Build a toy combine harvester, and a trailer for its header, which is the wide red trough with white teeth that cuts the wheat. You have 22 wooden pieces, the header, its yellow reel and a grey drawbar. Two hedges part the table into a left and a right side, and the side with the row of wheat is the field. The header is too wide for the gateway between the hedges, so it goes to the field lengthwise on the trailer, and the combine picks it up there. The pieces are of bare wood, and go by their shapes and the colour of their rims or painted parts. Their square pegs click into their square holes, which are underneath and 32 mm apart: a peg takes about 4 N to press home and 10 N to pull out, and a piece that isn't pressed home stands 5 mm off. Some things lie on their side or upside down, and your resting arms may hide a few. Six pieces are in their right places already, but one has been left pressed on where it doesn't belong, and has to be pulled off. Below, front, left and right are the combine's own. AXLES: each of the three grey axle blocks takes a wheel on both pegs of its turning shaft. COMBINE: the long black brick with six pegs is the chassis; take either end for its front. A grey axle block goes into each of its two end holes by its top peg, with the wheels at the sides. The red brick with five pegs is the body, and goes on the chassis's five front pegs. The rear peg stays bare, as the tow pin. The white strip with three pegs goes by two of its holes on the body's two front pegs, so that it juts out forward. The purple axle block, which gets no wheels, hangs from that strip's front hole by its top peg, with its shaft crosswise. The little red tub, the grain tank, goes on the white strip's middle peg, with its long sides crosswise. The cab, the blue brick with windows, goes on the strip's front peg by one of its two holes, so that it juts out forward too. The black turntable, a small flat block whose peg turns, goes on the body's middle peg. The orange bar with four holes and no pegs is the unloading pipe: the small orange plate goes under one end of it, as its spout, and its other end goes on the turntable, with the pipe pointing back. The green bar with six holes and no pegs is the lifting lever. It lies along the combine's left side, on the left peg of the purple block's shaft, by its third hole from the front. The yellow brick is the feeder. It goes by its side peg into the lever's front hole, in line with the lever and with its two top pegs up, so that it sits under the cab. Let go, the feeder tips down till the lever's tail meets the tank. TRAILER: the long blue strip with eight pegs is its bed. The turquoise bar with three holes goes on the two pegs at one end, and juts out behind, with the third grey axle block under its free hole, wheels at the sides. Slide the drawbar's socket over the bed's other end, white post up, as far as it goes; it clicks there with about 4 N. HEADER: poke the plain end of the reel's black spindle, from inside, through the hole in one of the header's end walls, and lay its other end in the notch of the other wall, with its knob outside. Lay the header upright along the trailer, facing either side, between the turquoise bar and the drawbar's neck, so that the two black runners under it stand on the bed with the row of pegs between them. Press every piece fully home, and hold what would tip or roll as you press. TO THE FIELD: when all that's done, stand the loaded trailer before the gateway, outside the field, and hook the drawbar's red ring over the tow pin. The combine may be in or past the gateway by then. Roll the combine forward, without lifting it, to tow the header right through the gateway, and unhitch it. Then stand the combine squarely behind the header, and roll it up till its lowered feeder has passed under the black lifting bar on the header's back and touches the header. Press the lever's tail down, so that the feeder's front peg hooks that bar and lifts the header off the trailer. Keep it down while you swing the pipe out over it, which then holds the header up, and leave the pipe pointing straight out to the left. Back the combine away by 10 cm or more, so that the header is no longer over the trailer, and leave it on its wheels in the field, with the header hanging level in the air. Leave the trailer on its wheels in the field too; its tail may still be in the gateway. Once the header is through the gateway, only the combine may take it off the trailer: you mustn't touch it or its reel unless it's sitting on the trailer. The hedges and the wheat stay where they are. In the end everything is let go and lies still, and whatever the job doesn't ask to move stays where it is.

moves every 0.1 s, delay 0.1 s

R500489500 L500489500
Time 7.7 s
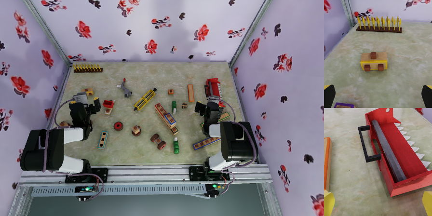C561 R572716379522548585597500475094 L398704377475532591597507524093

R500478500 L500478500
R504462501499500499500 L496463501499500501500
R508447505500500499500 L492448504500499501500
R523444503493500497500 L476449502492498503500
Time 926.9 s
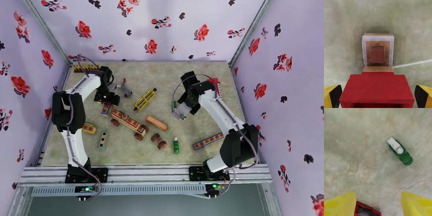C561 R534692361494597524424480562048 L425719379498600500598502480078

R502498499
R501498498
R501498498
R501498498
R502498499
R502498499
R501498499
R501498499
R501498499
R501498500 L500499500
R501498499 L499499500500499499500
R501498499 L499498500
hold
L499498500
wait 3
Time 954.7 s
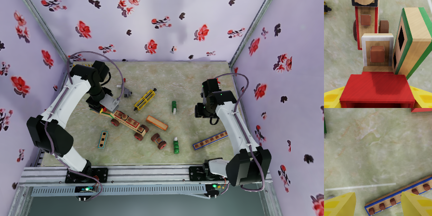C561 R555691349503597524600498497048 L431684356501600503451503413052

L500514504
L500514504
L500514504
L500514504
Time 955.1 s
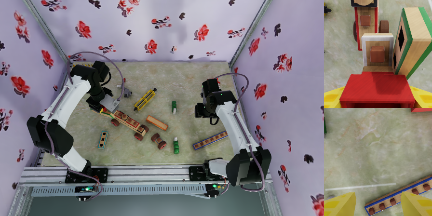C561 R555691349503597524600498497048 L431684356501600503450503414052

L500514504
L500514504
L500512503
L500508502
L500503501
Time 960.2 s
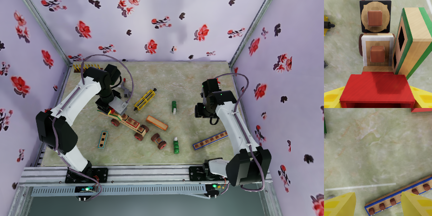C561 R555691349503597524600498497048 L439689356500600501448501415052

L501508497
L500510496
L501509497
L502508498
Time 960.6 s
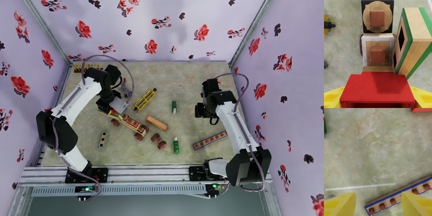C561 R555691349503597524600498497048 L440690357500600501448501415052

L503506500
L503507501500500499490
L504507502
L504507502
L504507503
L505507503
L505506504
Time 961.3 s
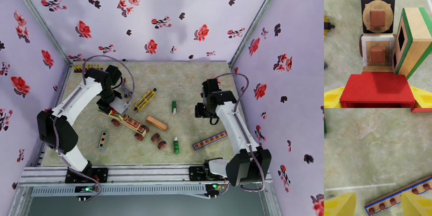C561 R555691349503597524600498497048 L440690357500600501448501415052

L505505505
L503504502
L501503499500500499490
L500503498
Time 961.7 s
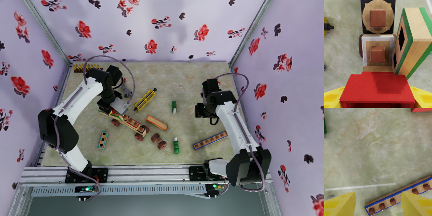C561 R555691349503597524600498497048 L440691357499600500448500415052

L500503499
L500503499
L500503499
L500503499
L500503499
L500503499
L500503499
L501503498
L501502498
L501502499
L500502499
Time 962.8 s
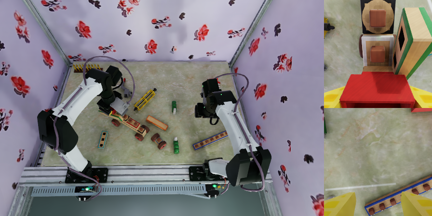C561 R555691349503597524600498497048 L440691356500600501448501415052

L500502499
L500502499
L499508498498500501490
L498513497497500502490
L496517496496500503490
L495519495494500504490
L494519494493500505490
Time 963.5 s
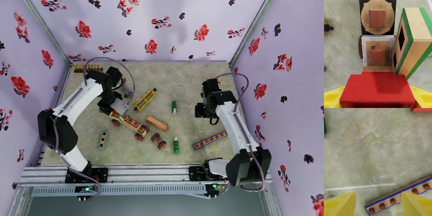C561 R555691349503597524600498497048 L440692356500600501448501415052

L494522493492500506490
L494522493492500506490
L494522493492500505490
L493521493492500505490
L494521493492500505490
L496516495494500504490
L498510497496500503490
L499505498498500501490
L500500500500500500490
L499497500
L500493500
L500493500
L500493500
L500493500
L500493500
L500493500
L500494500
L499496500
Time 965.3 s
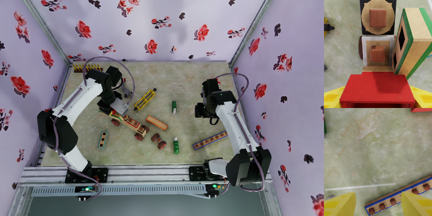C561 R555690349503597524600498497048 L440691357500600502448501415052

L499498499
L499500498
hold
hold
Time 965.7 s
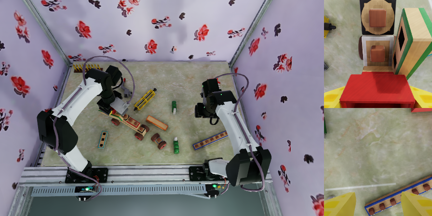C561 R555690349503597524600498497048 L440691357500600502448502415052

hold
L500503499
L500507500
L500507500500500500517
L500507500500500500517
L500507500500500500516
L500507500
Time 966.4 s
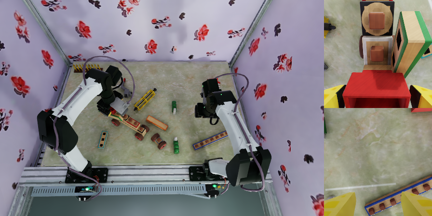C561 R555690349503597524600498497048 L440691357500600502448501415067

L500507500
L500506499
L500505499
L500495499
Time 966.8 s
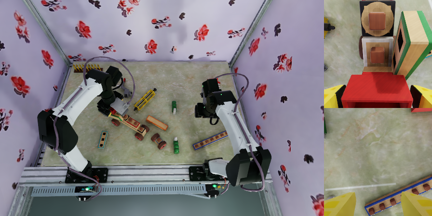C561 R555690349503597524600498497048 L440692357500600501448501415068

L500487499
L499477499
L499469498
L503467499500500500500
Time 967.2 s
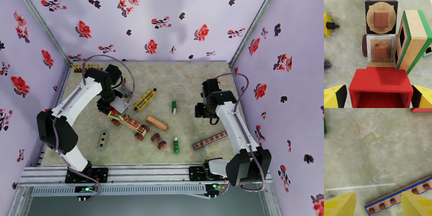C561 R555690349503597524600498497048 L441688358501600504448504415068

L507469499499500500500
L520483501497499500490
L532497502496499499490
L536507501495498499494
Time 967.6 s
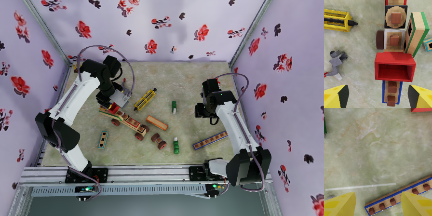C561 R555690349503597524600498497048 L445678361503600509448509415061

L538512499495497499500
L539513499495496498500
L539514498496496498500
L541516497496496498500
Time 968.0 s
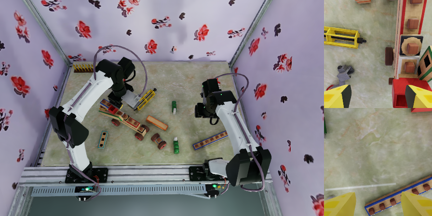C561 R555690349503597524600498497048 L457682361504600506447507415058

L542518497496496498500
L542518498497496497500
L543520497498496496500
L543521496498495496500
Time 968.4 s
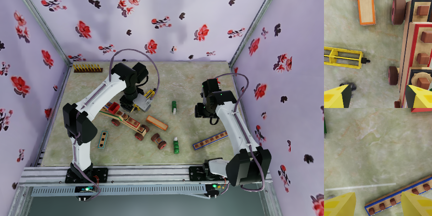C561 R555691349503597524600498497048 L470688359504600501449503414058

L542520497499496496500
L543522495498496496500
L543524494498496497500
L542523493498496497500
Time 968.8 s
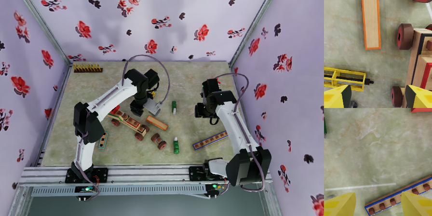C561 R555691349503597524600498497048 L480694356504600499450501413058

L541524491499496496500
L538524491499496496500
L534523492499496497500
L527523493498497498500
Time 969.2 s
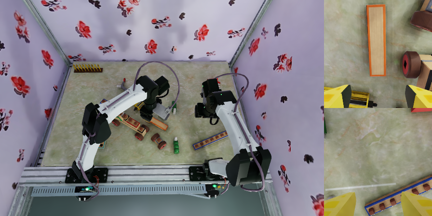C561 R555691349503597524600498497048 L490700353506600499451502413058

L522523494497497499500
L518520496498498498500
L516517497498498498500
L514517496
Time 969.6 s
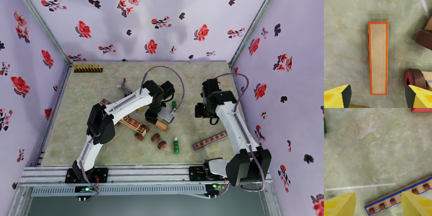C561 R555691349503597524600498497048 L496705351507600498453501412058

L512518495
L511519494
L509520494
L509520494
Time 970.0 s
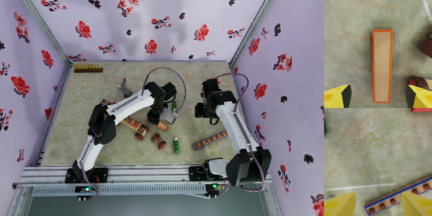C561 R555691349503597524600498497048 L498707351508600499453503412058

L507518494
L506516495
L505514495
L504513496
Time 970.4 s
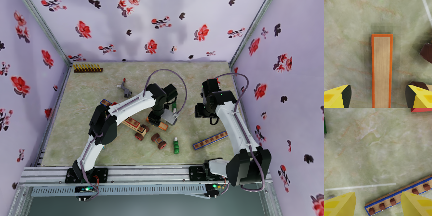C561 R555691349503597524600498497048 L499708350508600499454503411058

L504513496
L503513496
L503513495
L503513496
L503513496497500501500
L503512496
L503512496
L503512496
L503512496
L503512496
L503510496
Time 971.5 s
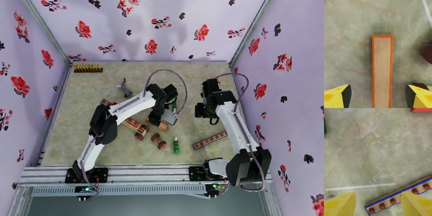C561 R555691349503597524600498497048 L500710350508600498454502411058

L503506497
L502502498
hold
hold
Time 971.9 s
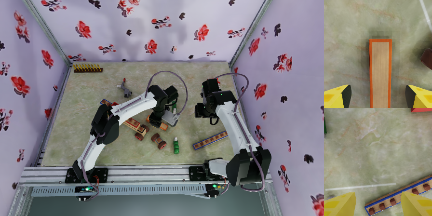C561 R555691349503597524600498497048 L500711349508600496454500411058

hold
L501509499
L501517498
L501523497
L502521498
L504516500
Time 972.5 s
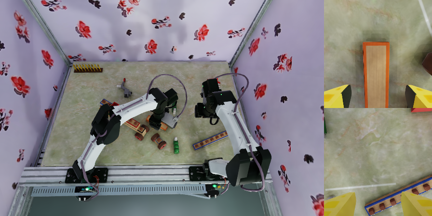C561 R555691349503597524600498497048 L500717348506600495454499411058

L504510502
L504509502
L503509501
L502510500
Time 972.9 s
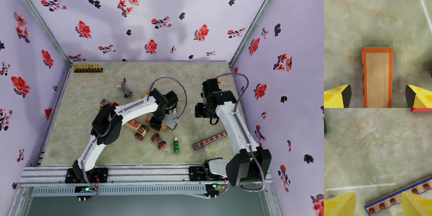C561 R555691349503597524600498497048 L501721348508600496454500411058

L501510500
L501509500
L501509500
L501506500
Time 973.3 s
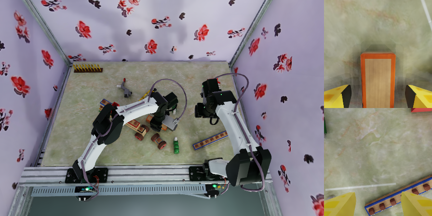C561 R555691349503597524600498497048 L501723348508600496454500411058

L501504500
L500502500
hold
hold
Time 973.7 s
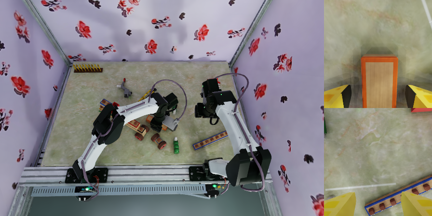C561 R555691349503597524600498497048 L501724348508600496454500411058

L499501499
L499501499
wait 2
L499501499499500500460
L499501499499500500460
L500500500500500500462
L499500500500500500470
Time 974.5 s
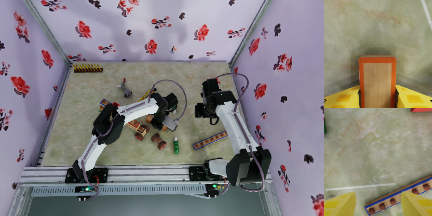C561 R555691349503597524600498497048 L501724348508600496454500411031

L499500500500500500471
L499500500500500500470
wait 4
L499493500
L499485500
L499470500500498500490
L498456500500497500490
L496441501501490500490
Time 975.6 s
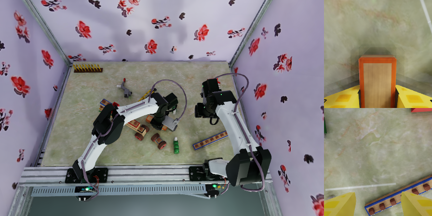C561 R555691349503597524600498497048 L501723348507600495454499411031

L493434500501483500490
L488437498501477501490
L485439498502473501490
L484443499503471501490
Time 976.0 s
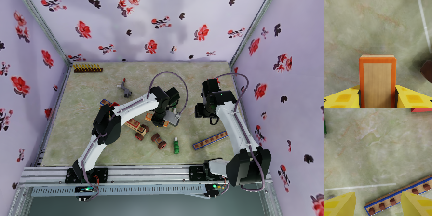C561 R555691349503597524600498497048 L501712348507600495468498405031

L484445501504471500490
L484448503506470500490
L483450503506470500490
L484452504507470500490
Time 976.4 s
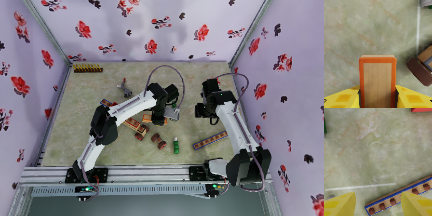C561 R555691349503597524600498497048 L499705347505600496494496400031

L484453505507469499490
L484454505508469499490
L484455505508469499490
L485455505508470498490
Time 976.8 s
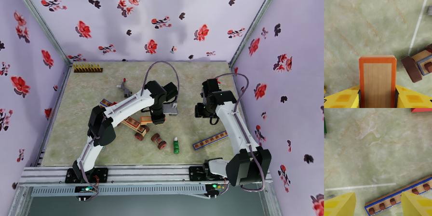C561 R555691349503597524600498497048 L497700346504600498522497403031

L484456506508470498490
L484457505508470498490
L483458506509469497490
L483458506509469497490
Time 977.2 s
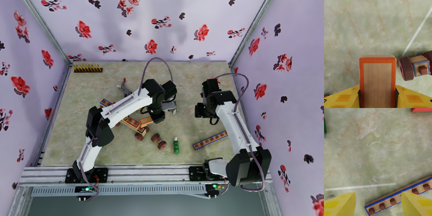C561 R555691349503597524600498497048 L495695346503600501551499414031

L482459506509469497490
L480462506508469498490
L480464506508469498490
L480464506508468498490
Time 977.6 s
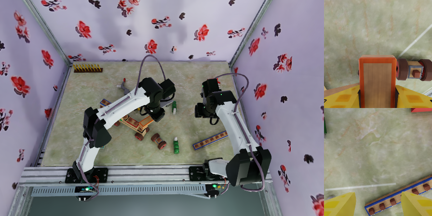C561 R555691349503597524600498497048 L493692346502600504570501429031

L479464507509468498490
L478464507509468497490
L478464507509468497490
L477465507509468497490
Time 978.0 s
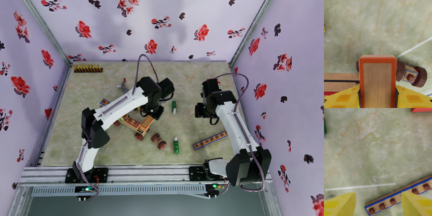C561 R555691349503597524600498497048 L491689346501600506587502451031

L476468506509468498490
L476471506508468499490
L475472505508468499490
L474474504508468499490
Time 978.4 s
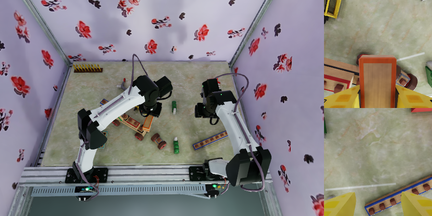C561 R555691349503597524600498497048 L489685346501600509597501478031

L473473505508468499490
L473473504509468499490
L473474505509468499490
L472475504509468499490
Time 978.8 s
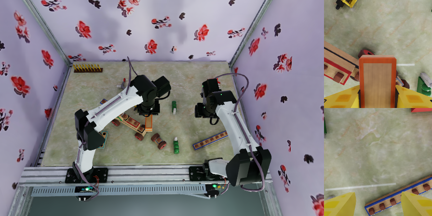C561 R555691349503597524600498497048 L487684346498599511600501506031

L472476504509468499490
L472476504509468499490
L472477504509468499490
L471479503509468499490
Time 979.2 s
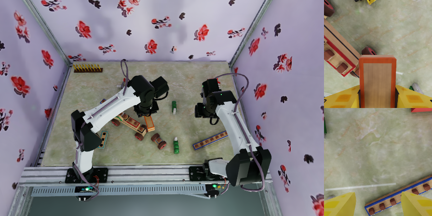C561 R555691349503597524600498497048 L484683346496599513594499534031

L470480502509468500490
L470481501509468500490
L470482502509468501490
L467486499508468502490
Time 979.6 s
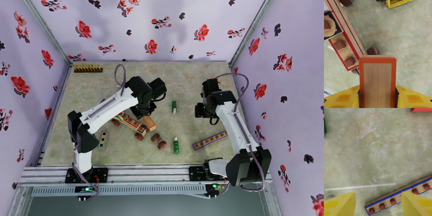C561 R555691349503597524600498497048 L479683345492599513579498561031

L466488498508470503490
L469487499508477503490
L473486500507483504490
L475486501507488504490
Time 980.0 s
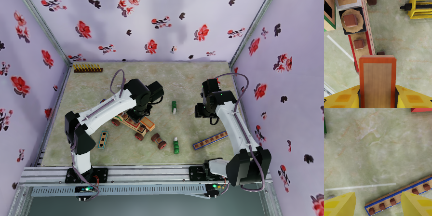C561 R555691349503597524600498497048 L475685343486598511564500577031

L475487500506491504490
L475487500505492504490
L477485501506493504490
L478485502506494504490
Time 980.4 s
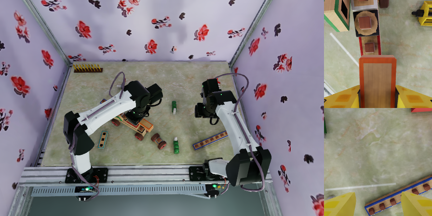C561 R555691349503597524600498497048 L472688342483598509558503581031

L478486501505495504490
L479485501505495504490
L481483503506496503490
L482482504506497502490
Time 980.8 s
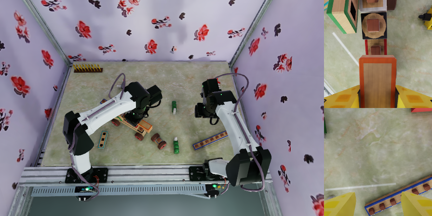C561 R555691349503597524600498497048 L471689341480598508555505583031

L482481504506498502490
L483481504506498502490
L484481505506498502490
L484481505506498502490
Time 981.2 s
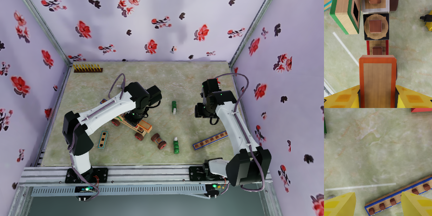C561 R555691349503597524600498497048 L470689340480598507554505584031

L484481505506499502490
L484481505506499502490
L484481504506499502490
L484481505506499502490
L484481505506499502490
L484481504506499502490
L484481505506499502490
L500500500500500500490
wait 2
L497497502
L496496503
L497497502
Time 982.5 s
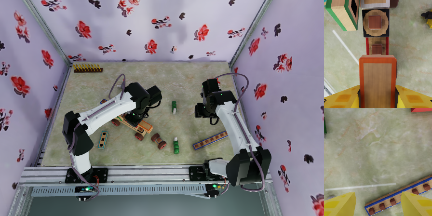C561 R555691349503597524600498497048 L471690340481598506554505584031

L499499500500500500490
L500500500
hold
L498498501
L497498501
L497498501
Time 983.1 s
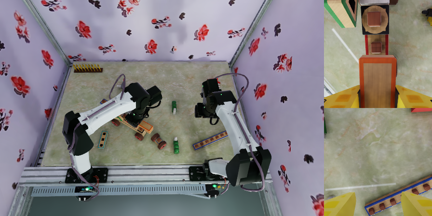C561 R555691349503597524600498497048 L472690340483598506554505584031

L497498501
L497498501
L497498501
L497498502
L497498501
L497498501
L497498501
L497497501
L497497501
L497498501
L495496502
L494495502
L493494502502500502490
L493493502503500503490
L492491502503500503490
L490490503503500503490
L489489504504500503490
L488488504504500503490
L488487504504500503490
L487485504505500503490
L486484504505500503490
L485483504505500504490
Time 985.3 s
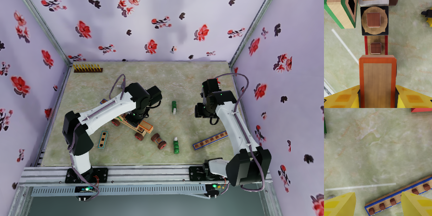C561 R555691349503597524600498497048 L471690340482598506554504584031

L485482504505500503490
L484481504505499503490
L484480504505499503490
L483479504506499503490
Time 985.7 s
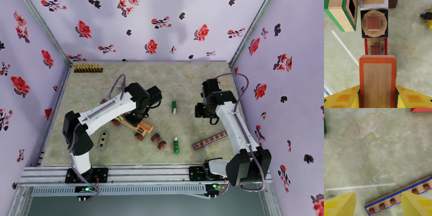C561 R555691349503597524600498497048 L471690341481598507554504584031

L483478504506499503490
L483477504506499502490
L483477504506499502490
L484477504506499501490
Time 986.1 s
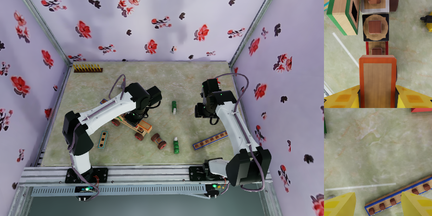C561 R555691349503597524600498497048 L470690341479597508554505584031

L485478504505499501490
L486478503505499501490
L486479503505499501490
L487479503505499501490
L487479503505499501490
L487479503505499501490
L487479503505499501490
L487479503505499501490
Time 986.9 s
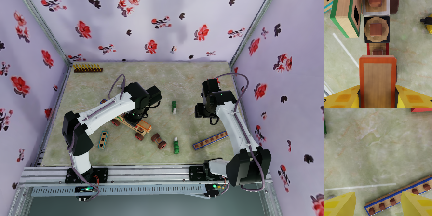C561 R555691349503597524600498497048 L469690341479597508554505584031

L489480503505499500490
L492486503504500500490
L495493501
L497499500
